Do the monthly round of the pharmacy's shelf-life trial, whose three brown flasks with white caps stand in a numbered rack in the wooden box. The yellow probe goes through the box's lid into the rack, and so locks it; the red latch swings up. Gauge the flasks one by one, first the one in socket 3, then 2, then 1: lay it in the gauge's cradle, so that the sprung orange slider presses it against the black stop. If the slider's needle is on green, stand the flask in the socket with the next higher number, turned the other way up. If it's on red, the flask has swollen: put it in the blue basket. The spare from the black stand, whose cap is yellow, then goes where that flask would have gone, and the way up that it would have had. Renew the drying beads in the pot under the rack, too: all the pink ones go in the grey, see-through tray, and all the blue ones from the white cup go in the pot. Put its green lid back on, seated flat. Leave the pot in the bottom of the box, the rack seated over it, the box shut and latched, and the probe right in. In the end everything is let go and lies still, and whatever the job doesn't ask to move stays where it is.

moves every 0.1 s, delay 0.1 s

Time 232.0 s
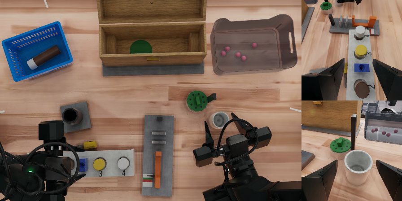C584 R545708262473544586595500530066 L464690236567574503505500400049

L495500497
L495499498500501500500
L496499497
L496499497
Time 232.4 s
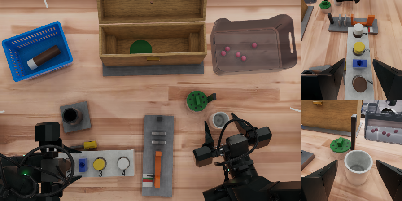C584 R545708262473544586595500530066 L462690235567575502504500400049

L496500498
L498499499
hold
hold
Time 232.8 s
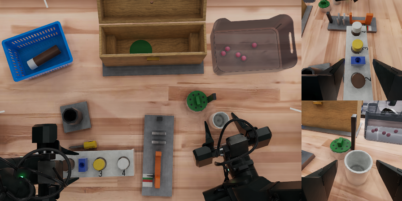C584 R545708262473544586595500530066 L461690234567575502503500400049

hold
R503490493
R505479487
R506473483
R506473484
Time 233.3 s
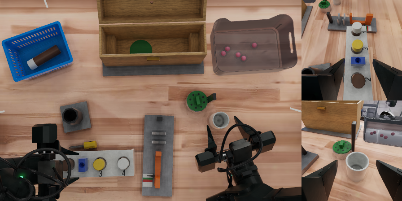C584 R546702258473544586595500530066 L461690234567574502503500400049

R503484489499492498500
R501495495498484497500
R500501499498480496500
R499499498498480496500
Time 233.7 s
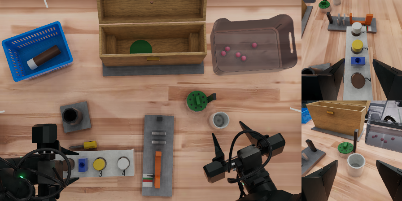C584 R547698255460547579589498546066 L461690234567574502503500400049

R499498500498481496468
R498497500498481496468
R499497502498480496479
R499496503498480496500
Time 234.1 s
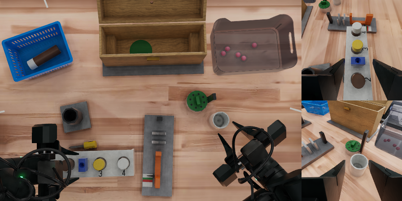C584 R547697256444552564573495568036 L461690234567574502503500400049

R499496504498480496500
R498494505498480496500
R498494508498480496500
R497493509498480496500
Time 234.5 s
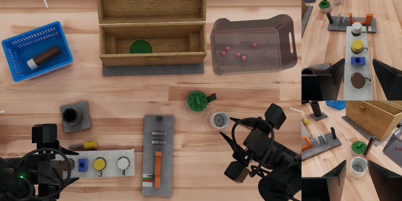C584 R546695258432558545552494585035 L461690234567574502503500400049

R497493509498480496500
R497493510499481497500
R498495507499487498500
R498496508499489498500
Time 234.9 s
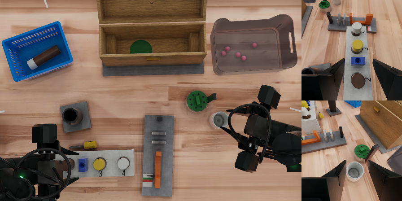C584 R545693261426563526529494596035 L461690234567574502503500400049

R497495509499488498500
R497494511499487498500
R498496506500491499500
R498497506499494499500
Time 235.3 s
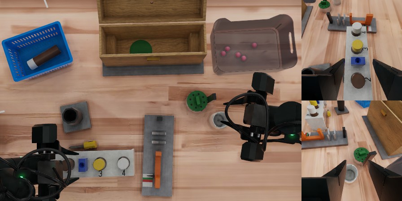C584 R544691265425565513515497599035 L461690234567574502504500400049

R498498507499493498500
R498497508500492499500
R498498506500492499500
R498498506500493499500
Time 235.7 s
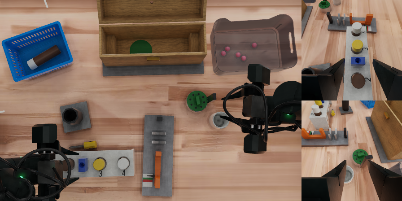C584 R543690268425566506506497600035 L461690234567574502504500400049

R498497507499495499500
R498498505499495499500
R498498505500496499500
R499499505500496499500
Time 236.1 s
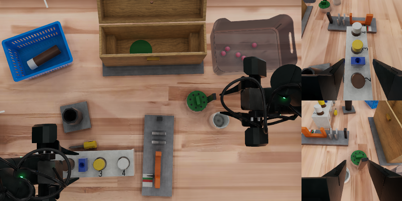C584 R542689270426567500499499600035 L461690234567574502504500400049

R499499504500497499500
R499499503500497500500
R499499503500497500500
R499499503500497499500
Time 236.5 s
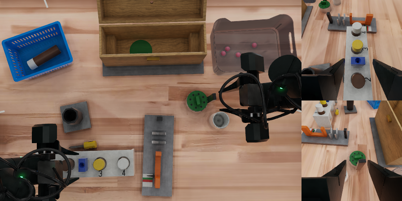C584 R542689271426567497495499600035 L461690234567574502504500400049

R499499503499497499500
R499499503
R499499504500498500500
R498499504500497500500
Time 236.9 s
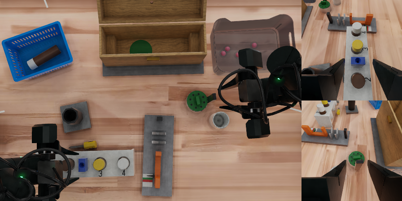C584 R542688273427568495492500600035 L461690234567574502504500400049

R499499503500497499500
R499499503500497499500
R499499503500497500500
R499500502
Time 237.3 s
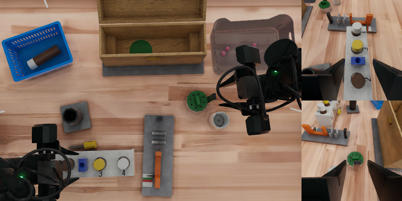C584 R541688274427568491488500599035 L461690234567574502504500400049

hold
hold
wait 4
R499503500
R498506500
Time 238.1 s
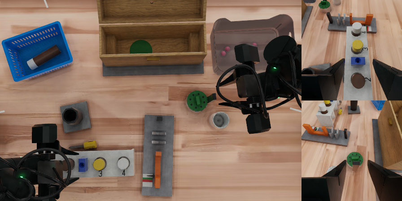C584 R541688274427568491487500599035 L461690234567574502504500400049

R498508500
R498506500
R498506499
R499506500
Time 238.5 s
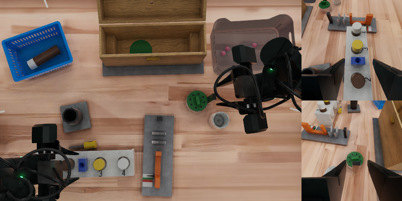C584 R540691274427568491487500599035 L461690234567574502504500400049

R499506500
R499505500
R499504499
R499504499
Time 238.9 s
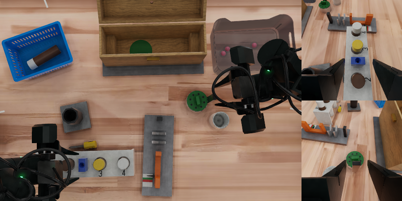C584 R539693274427568491487500599035 L461690234567574502504500400049

R499505500
R499504500
R499504499
R499504500
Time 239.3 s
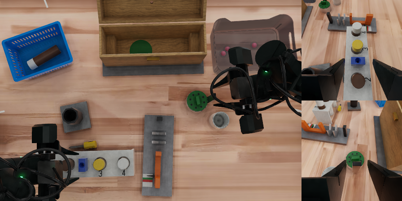C584 R539694274427568491487500599035 L461690234567574502504500400049

R499505500
R499504500
R500505499
R499504500
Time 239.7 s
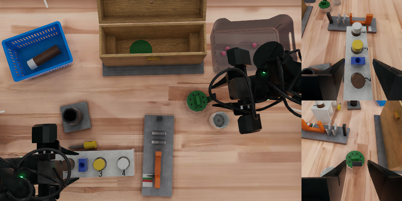C584 R539696274427568491487500599035 L461690234567574502504500400049

R500503499499500500465
R500501500500500500465
R500501500500500499478
R500500499500500500485
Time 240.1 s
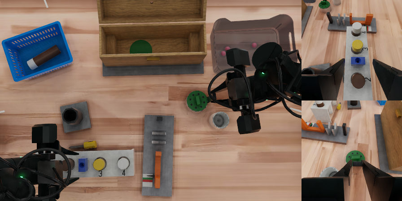C584 R538696274427568491487500599016 L461690234567574502504500400049

R500499500500500500485
R501500500500500500485
hold
hold
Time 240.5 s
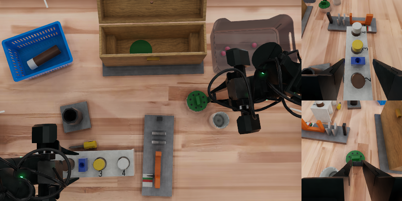C584 R538696274427568491487500599016 L461690234567574502504500400049

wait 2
R496479503
R493457507
R484446516501501501490
R477451522500502501490
